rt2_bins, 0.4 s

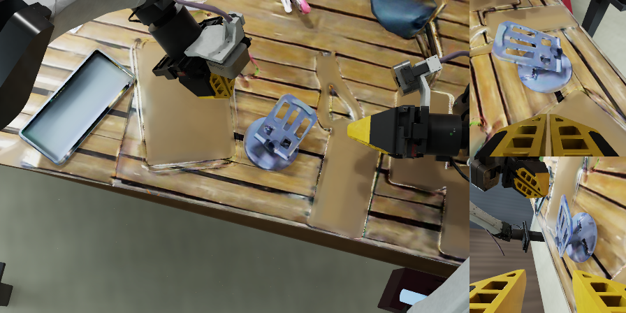R 295 -222 87, -6 96 -28, 28 -25 -92, 36. L 322 -34 62, -40 -72 -56, -90 42 10, 1. Camera 0 3 846, 28 -8 -96, 17 -98 13

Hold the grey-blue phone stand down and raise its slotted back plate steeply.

0 129 132 119 136 130 132 159 130 117 119 125 125 115 255
